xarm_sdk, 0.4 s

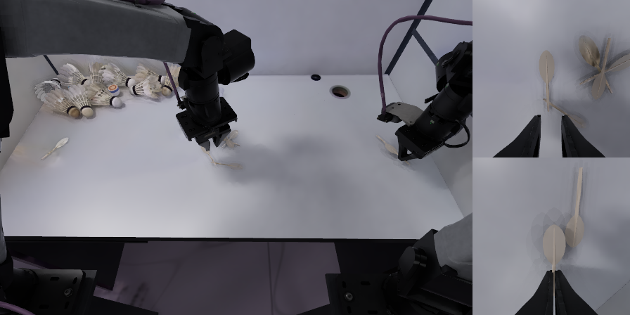R 279 -414 30, 3 -1 -100, 51 -86 2, 1. L 288 13 57, 1 -1 -100, 49 -87 1, 18. Camera -51 -51 495, 57 2 -82, 1 -100 -1
right.set_servo_cartesian([279.4, -413.6, 29.9, 178.9, -1.1, 30.5])
right.set_gripper_position(9)
left.set_servo_cartesian([287.9, 13.1, 56.5, 179.2, 0.1, 29.4])
left.set_gripper_position(166)

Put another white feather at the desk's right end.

right.set_servo_cartesian([271.7, -411.1, 15.2, 180.6, 0.2, 30.3])
right.set_gripper_position(0)
left.set_servo_cartesian([288.0, 12.5, 50.9, 180.5, 0.3, 30.1])
left.set_gripper_position(176)
